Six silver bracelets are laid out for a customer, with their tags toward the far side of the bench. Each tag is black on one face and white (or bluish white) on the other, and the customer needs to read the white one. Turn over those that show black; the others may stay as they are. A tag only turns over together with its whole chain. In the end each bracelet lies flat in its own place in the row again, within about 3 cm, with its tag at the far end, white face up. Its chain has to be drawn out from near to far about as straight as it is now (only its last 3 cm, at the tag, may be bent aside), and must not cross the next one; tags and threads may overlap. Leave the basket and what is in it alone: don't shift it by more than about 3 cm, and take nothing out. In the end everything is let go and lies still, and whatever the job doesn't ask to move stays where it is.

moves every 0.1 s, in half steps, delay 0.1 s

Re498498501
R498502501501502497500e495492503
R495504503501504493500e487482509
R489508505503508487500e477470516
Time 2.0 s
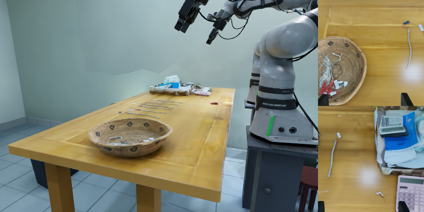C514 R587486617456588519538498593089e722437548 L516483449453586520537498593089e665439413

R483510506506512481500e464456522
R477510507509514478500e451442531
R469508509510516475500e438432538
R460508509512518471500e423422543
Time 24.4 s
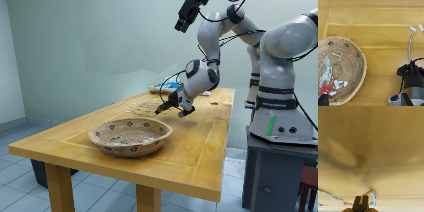C514 R497577506435559548442502418006e593458547 L516483449453586520537498593089e665439413

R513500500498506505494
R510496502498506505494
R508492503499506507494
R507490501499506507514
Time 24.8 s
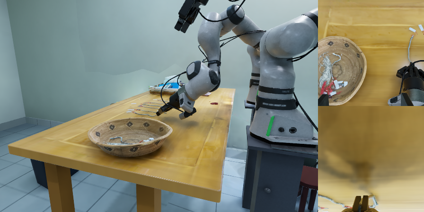C514 R498578506435559548442502418006e593459547 L516483449453586520537498593089e665439413

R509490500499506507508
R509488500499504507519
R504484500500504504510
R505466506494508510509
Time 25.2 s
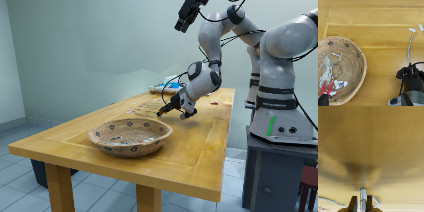C514 R499578505435559548441500419025e593458547 L516483449453586520537498593089e665439413

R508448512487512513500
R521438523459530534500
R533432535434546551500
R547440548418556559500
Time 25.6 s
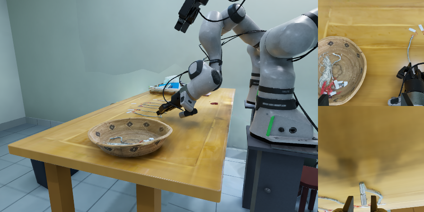C514 R500575506433557548433481429025e594455548 L516483449453586520537498593089e665439413

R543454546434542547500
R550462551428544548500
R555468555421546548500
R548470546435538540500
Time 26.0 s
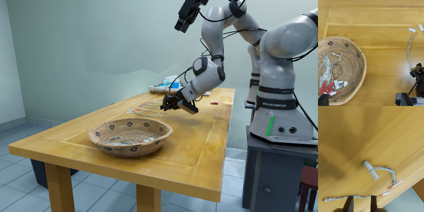C514 R506572513430556544429442461025e597448553 L516483449453586520537498593089e665439413

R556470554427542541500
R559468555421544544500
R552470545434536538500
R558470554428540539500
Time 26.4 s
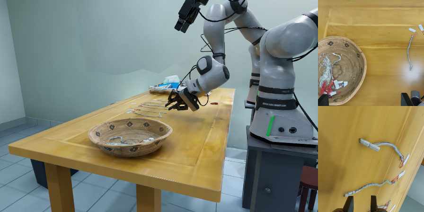C514 R513572520428557540439421502025e600442558 L516483449453586520537498593089e665439413

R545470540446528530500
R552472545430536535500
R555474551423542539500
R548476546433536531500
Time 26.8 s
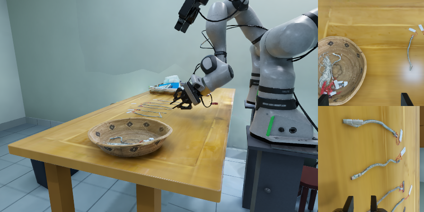C514 R520572526425556535457419539025e603437563 L516483449453586520537498593089e665439413

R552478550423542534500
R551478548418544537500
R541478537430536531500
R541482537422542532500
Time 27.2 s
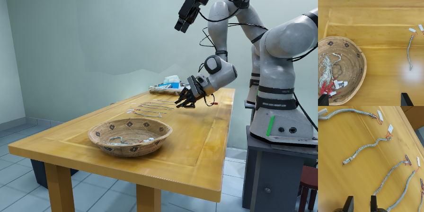C514 R528573533423556530486439578025e606433568 L516483449453586520537498593089e665439413

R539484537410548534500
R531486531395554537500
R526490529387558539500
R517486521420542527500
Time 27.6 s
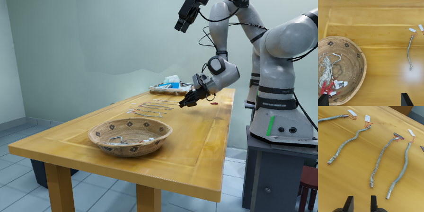C514 R533574537420556523517484597025e608432573 L516483449453586520537498593089e665439413

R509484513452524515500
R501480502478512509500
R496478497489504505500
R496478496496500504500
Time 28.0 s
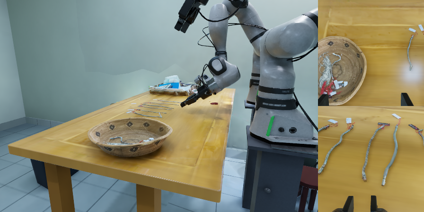C514 R534574538420556521525499597025e608431576 L516483449453586520537498593089e665439413

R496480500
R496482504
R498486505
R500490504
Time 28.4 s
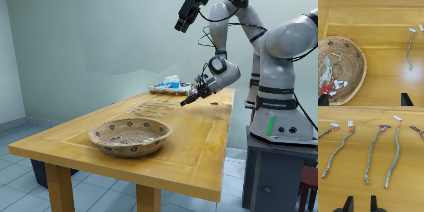C514 R533572538419555521525500597025e609431576 L516483449453586520537498593089e665439413

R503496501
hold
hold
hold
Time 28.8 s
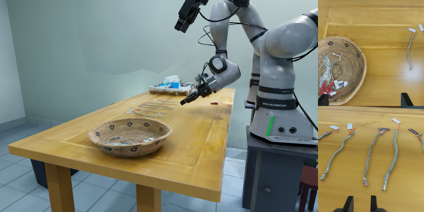C514 R533571538419555521525500597025e610430576 L516483449453586520537498593089e665439413

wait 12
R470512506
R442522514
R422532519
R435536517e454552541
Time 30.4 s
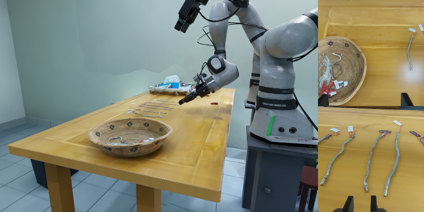C514 R528571540418554520525501597025e609432578 L516483449453586520537498593089e665439413

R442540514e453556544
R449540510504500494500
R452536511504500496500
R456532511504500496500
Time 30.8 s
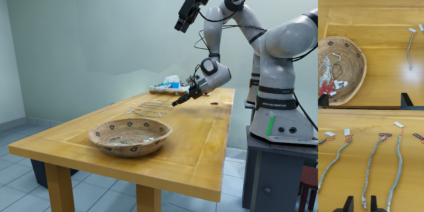C514 R520575542418554521526502597025e604437581 L516483449453586520537498593089e665439413

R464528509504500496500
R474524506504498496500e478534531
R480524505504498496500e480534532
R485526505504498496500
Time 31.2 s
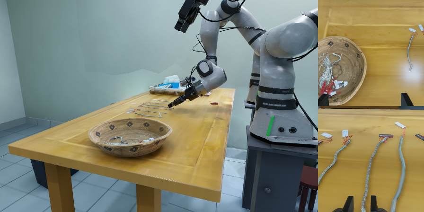C514 R515577543418554521526502597025e601441584 L516483449453586520537498593089e665439413

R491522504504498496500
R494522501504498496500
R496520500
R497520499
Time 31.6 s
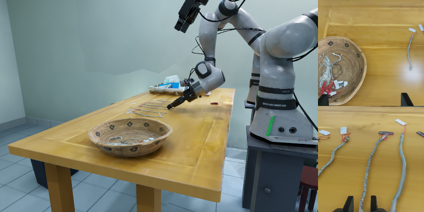C514 R514579543419555520526502597025e600443585 L516483449453586520537498593089e665439413

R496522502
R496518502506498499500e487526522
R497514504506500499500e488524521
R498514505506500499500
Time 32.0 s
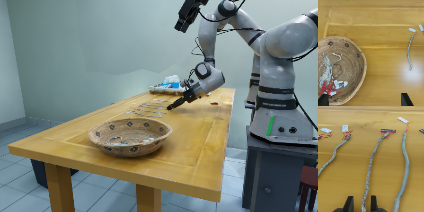C514 R514580542418554520525503597025e599444586 L516483449453586520537498593089e665439413

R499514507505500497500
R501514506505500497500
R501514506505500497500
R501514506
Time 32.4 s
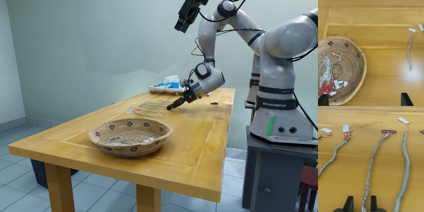C514 R514580542418554520525501597025e599444587 L516483449453586520537498593089e665439413

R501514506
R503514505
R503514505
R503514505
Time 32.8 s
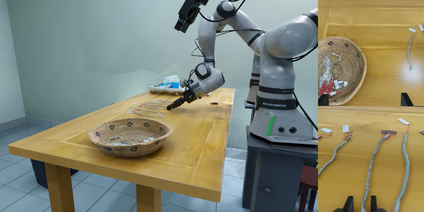C514 R514580543418554520525501597025e599445588 L516483449453586520537498593089e665439413

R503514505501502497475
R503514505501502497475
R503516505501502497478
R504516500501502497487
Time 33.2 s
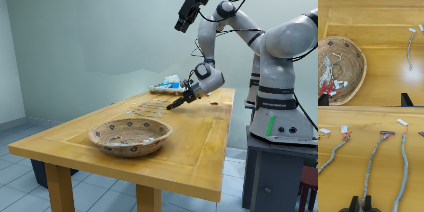C514 R513580544418554521525500597004e599445588 L516483449453586520537498593089e665439413

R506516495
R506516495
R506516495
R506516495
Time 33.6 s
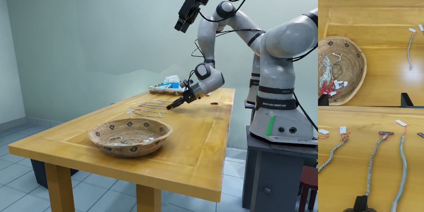C514 R513580544418553522526500597004e599446588 L516483449453586520537498593089e665439413

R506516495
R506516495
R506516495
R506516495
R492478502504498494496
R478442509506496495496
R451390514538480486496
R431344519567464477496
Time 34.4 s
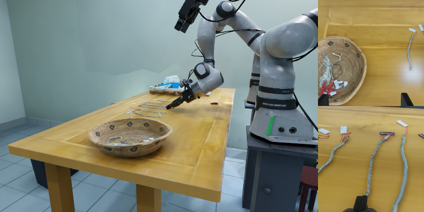C514 R511578545420555522523494597004e601443588 L516483449453586520537498593089e665439413

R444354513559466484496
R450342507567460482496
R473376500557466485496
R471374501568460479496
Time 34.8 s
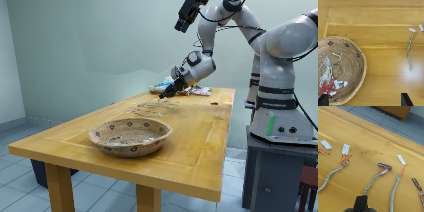C514 R501560548421556526503462592004e607434585 L516483449453586520537498593089e665439413

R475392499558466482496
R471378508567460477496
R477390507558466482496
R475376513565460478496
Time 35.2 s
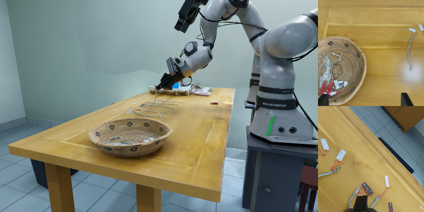C514 R496546550423557529477433571004e614428580 L516483449453586520537498593089e665439413

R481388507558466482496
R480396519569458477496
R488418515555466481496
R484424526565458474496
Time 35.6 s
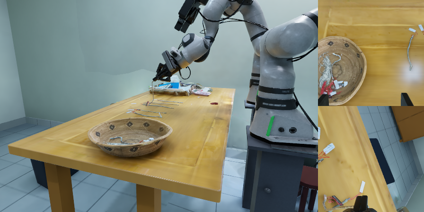C514 R492536554424557533457419541004e618424578 L516483449453586520537498593089e665439413

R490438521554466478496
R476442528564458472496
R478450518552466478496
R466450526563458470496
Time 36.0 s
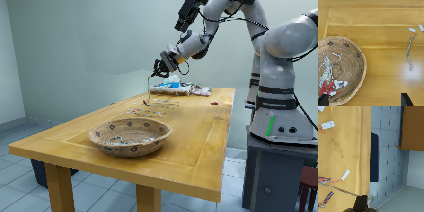C514 R489532559426557536442419510004e619423578 L516483449453586520537498593089e665439413

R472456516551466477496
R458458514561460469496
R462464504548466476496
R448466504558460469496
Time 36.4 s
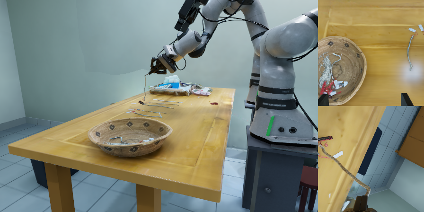C514 R484529565428557539431434470004e618424579 L516483449453586520537498593089e665439413

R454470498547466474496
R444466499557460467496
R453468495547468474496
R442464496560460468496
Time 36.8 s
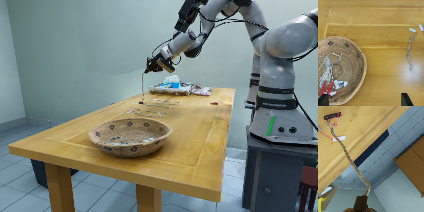C514 R478527568429558541431455444004e615426579 L516483449453586520537498593089e665439413

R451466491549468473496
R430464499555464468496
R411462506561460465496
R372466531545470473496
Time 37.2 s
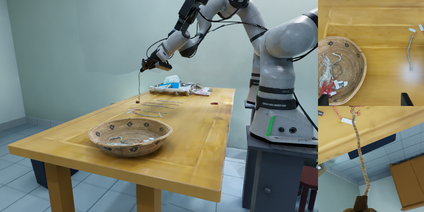C514 R469525571431558544441491420004e608432581 L516483449453586520537498593089e665439413

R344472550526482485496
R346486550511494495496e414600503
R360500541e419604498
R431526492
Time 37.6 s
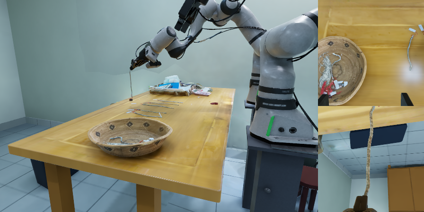C514 R451526583434558547444503417004e600442583 L516483449453586520537498593089e665439413

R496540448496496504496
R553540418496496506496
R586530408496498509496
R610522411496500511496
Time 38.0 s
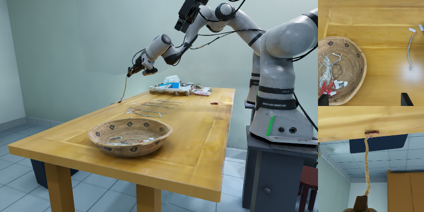C514 R454538576434560545446503416004e597446582 L516483449453586520537498593089e665439413

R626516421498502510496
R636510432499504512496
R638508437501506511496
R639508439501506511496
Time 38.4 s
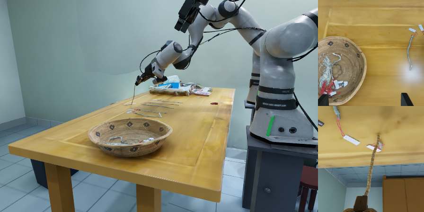C514 R470549565433561543447503415004e599442579 L516483449453586520537498593089e665439413

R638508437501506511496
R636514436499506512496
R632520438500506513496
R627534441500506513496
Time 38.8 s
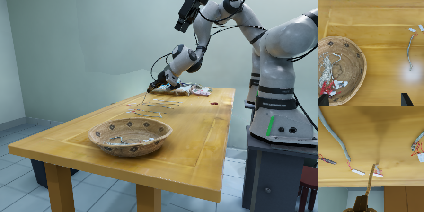C514 R489559555434561544447504416004e602438574 L516483449453586520537498593089e665439413

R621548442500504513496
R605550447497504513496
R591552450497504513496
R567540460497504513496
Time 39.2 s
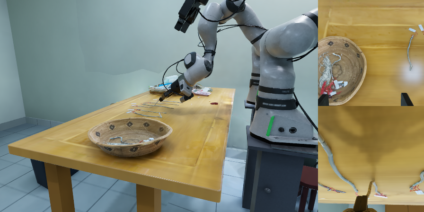C514 R506572548434560545446504416004e602438569 L516483449453586520537498593089e665439413

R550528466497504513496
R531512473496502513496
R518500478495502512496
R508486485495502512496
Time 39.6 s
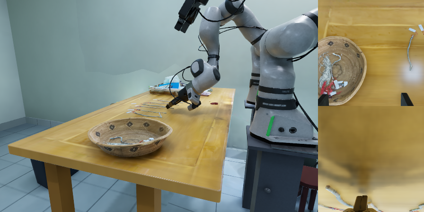C514 R514580544434560545446504416004e599441567 L516483449453586520537498593089e665439413

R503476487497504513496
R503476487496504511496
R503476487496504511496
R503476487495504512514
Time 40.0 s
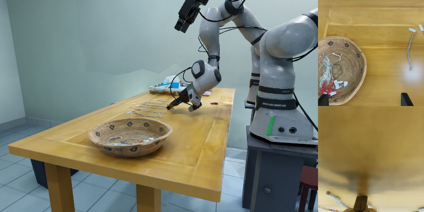C514 R514580544434560546446504416004e599442566 L516483449453586520537498593089e665439413

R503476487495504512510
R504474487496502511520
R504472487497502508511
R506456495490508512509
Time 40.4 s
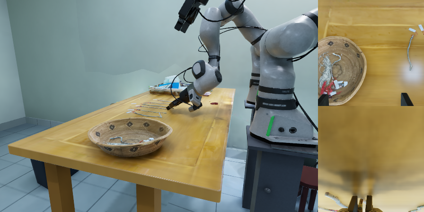C514 R514580543433559545445502416024e599441566 L516483449453586520537498593089e665439413

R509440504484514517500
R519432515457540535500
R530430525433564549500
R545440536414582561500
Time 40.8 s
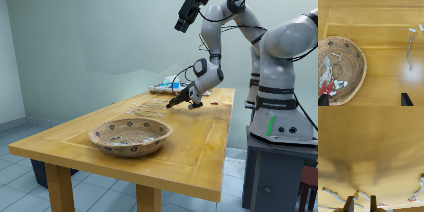C514 R515575542432558545435480427025e601439566 L516483449453586520537498593089e665439413

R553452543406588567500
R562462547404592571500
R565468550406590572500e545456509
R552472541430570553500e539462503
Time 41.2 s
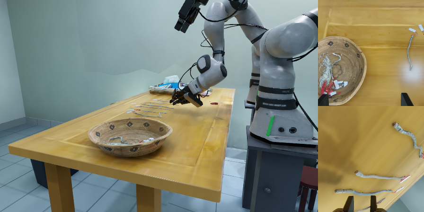C514 R522572547433557547428434479025e605434568 L516483449453586520537498593089e665439413

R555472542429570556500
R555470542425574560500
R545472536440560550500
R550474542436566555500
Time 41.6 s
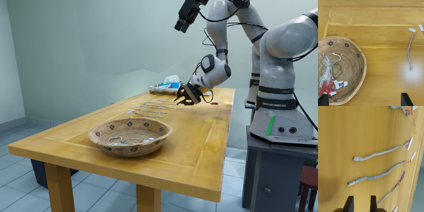C514 R529572551434557549450418528025e608432569 L516483449453586520537498593089e665439413

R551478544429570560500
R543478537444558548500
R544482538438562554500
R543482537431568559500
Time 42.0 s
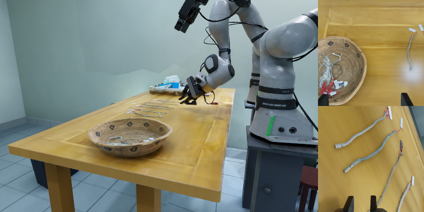C514 R536572555436557551490427568025e610430571 L516483449453586520537498593089e665439413

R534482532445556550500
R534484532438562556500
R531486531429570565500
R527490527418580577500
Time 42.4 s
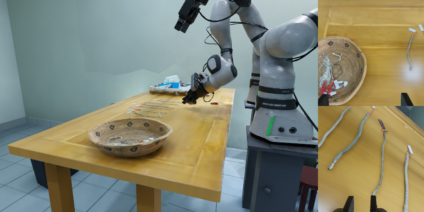C514 R541573558437556553533457584025e610429572 L516483449453586520537498593089e665439413

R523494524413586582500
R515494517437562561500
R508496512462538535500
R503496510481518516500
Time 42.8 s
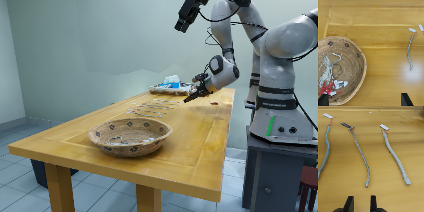C514 R543573560437555555564496577025e610429573 L516483449453586520537498593089e665439413

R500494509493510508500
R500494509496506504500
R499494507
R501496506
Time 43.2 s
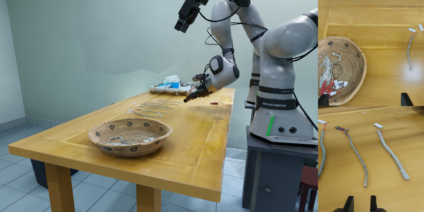C514 R543572560437555555566500575025e610429574 L516483449453586520537498593089e665439413

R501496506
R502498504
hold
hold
